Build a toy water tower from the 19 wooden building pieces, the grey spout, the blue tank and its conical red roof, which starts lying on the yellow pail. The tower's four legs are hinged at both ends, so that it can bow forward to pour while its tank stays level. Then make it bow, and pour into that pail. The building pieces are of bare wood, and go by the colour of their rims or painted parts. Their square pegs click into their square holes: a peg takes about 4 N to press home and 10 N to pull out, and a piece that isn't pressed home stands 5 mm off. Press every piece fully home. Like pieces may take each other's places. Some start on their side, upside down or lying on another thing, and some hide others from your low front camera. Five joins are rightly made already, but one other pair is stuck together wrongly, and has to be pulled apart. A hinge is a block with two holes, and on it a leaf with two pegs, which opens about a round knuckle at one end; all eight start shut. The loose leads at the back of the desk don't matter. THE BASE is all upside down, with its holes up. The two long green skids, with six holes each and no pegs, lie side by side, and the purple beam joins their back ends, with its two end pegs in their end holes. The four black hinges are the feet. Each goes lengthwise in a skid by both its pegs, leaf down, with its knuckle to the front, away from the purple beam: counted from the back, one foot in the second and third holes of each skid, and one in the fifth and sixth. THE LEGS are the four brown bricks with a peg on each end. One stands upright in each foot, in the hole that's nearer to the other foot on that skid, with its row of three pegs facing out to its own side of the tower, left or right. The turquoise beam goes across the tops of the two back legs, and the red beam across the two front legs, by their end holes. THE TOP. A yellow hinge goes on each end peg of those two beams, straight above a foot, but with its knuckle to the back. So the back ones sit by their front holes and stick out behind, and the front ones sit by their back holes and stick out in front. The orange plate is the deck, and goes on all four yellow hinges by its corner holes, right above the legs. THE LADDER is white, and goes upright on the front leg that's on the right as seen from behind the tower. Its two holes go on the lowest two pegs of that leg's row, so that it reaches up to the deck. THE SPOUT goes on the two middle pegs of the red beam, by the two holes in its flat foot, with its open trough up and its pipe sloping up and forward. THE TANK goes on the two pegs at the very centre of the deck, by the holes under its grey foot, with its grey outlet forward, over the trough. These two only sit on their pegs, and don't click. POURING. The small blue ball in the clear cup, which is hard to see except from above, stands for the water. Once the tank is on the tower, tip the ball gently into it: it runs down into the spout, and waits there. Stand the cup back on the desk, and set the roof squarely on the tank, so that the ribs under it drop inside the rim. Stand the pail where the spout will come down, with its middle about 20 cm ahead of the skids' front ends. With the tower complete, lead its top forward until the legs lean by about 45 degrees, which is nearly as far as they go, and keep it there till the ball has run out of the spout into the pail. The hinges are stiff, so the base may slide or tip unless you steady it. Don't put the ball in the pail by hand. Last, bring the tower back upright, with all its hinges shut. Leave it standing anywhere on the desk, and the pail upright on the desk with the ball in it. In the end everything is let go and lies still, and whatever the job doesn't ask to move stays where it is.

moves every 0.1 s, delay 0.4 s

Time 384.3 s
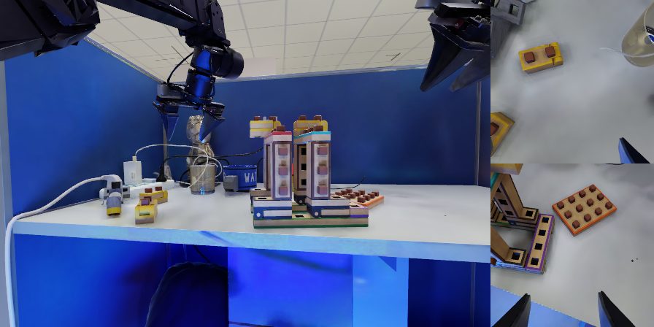C502 R565480329486564576598499519045 L463493382462585537563495577083

L480526509498491499500
L483520507498492499500
L489520504498495499500
L493518502498497499500
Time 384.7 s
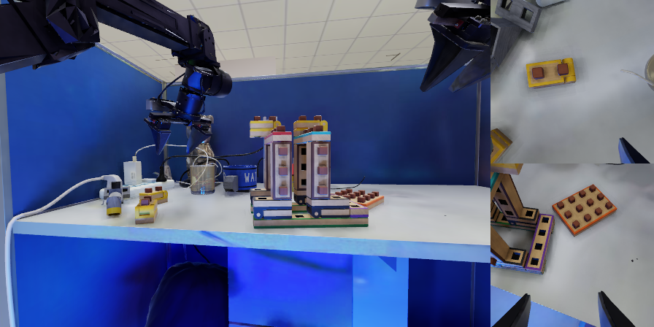C502 R565480329486564576598499519045 L455502386458586530554497584083

L495516502499498499500
L494512503500497499500
L495510502
L496508502499498499500
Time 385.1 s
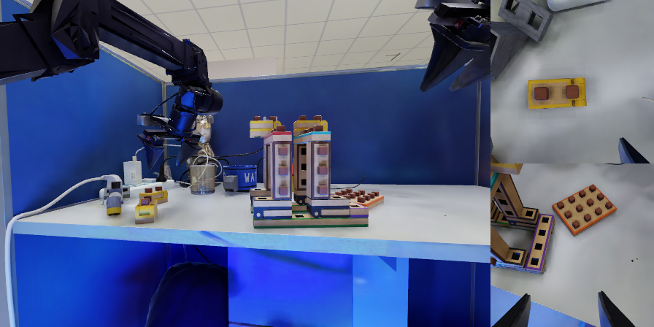C502 R565480329486564576598499519045 L449510388455586524547500588083

L496507501
L496507500
L496509500498499499500
L496508501
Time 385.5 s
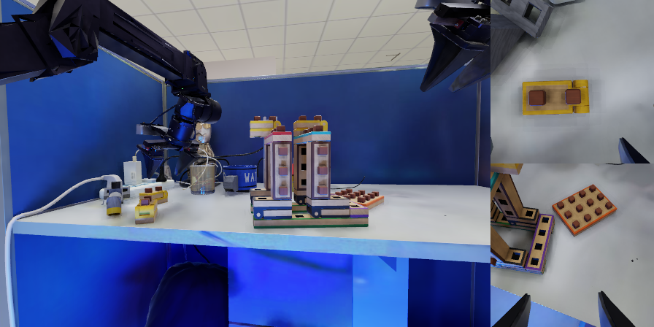C502 R565480329486564576598499519045 L447514389455586523545499589083

L498506500
L499504499
hold
hold
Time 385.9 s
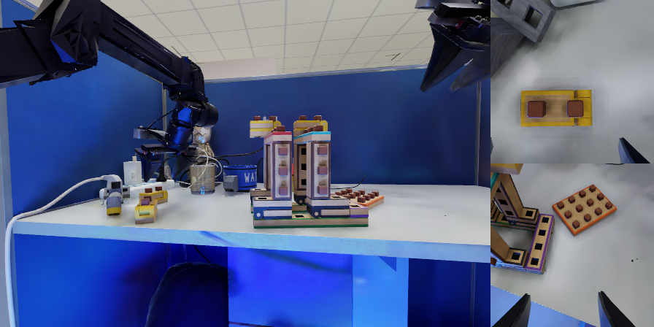C502 R565480329486564576598499519045 L445517390454586522543500590083

hold
hold
hold
hold
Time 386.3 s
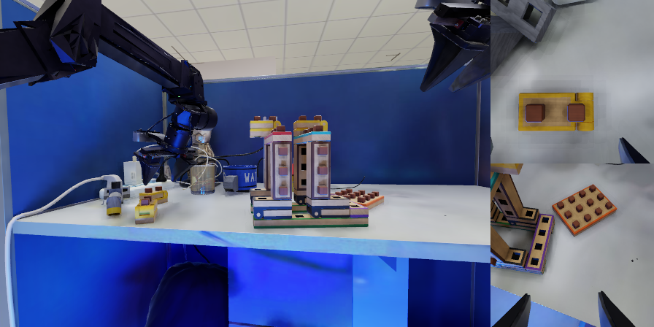C502 R565480329486564576598499519045 L445518390454586521543500590083

hold
hold
hold
hold
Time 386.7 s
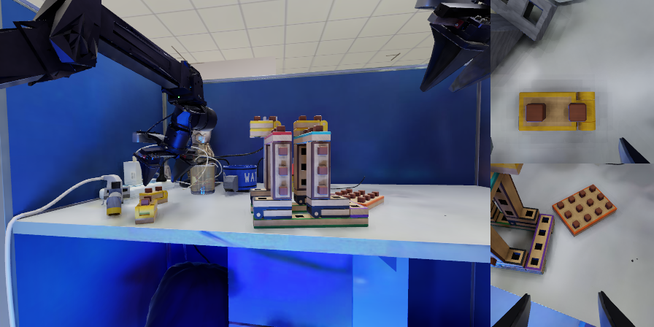C502 R565480329486564576598499519045 L445518390455587521543501590083

hold
L495511503
L490521505
L489525506
L489521507
L493514507
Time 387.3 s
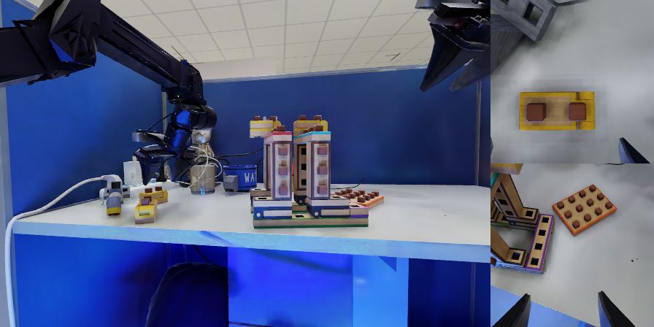C502 R565480329486564576598499519045 L445519389455587521543501590083

L495511506
L499506504
L499503502
L500502501500500501466
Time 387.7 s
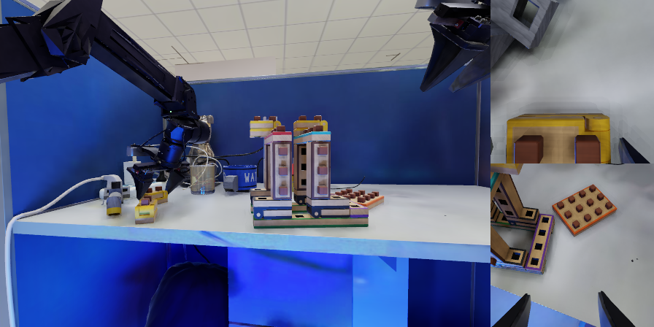C502 R565480329486564576598499519045 L440528391455587520542501591083

L500501500500499501466
L500501500500499501479
L500503499499500501487
L500504499499500501487
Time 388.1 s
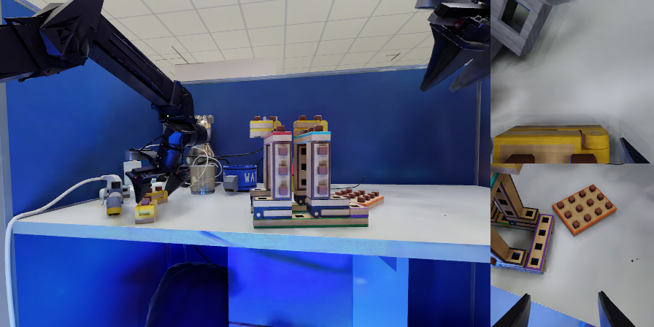C502 R565480329486564576598499519045 L439529392455587521543501590071

L500504499499500501487
L500496499
L500487499
L500481499
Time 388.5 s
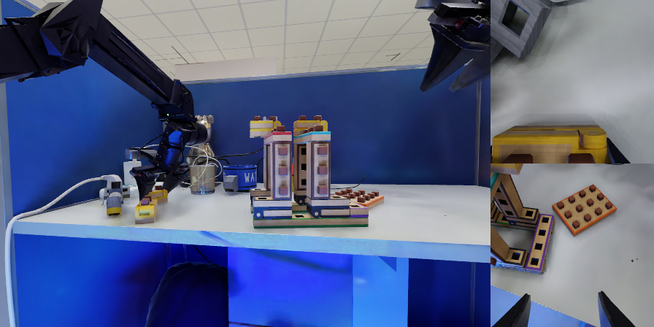C502 R565480329486564576598499519045 L439528392455587521543500590063

L500480498
L500489498
L499498497
L499503498
L500503499
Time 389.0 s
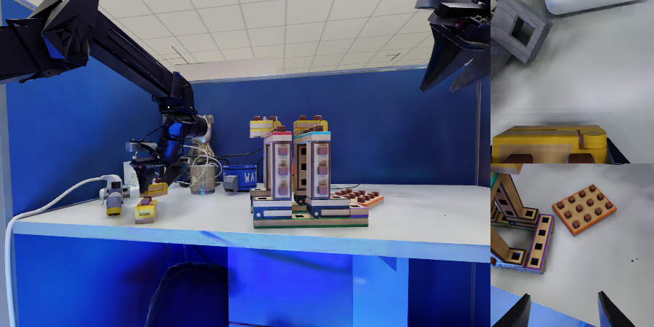C502 R565480329486564576598499519045 L439521393455587521543500590063

L500502500
L500502499
L500503499
L500503499
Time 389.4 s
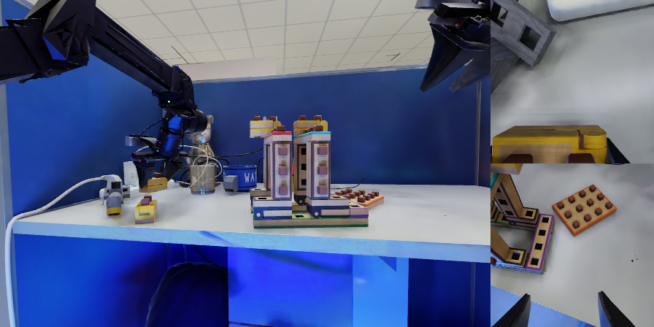C502 R565480329486564576598499519045 L439520392455587521543501590063

hold
hold
L508481497501503500490
L515461493502506500490
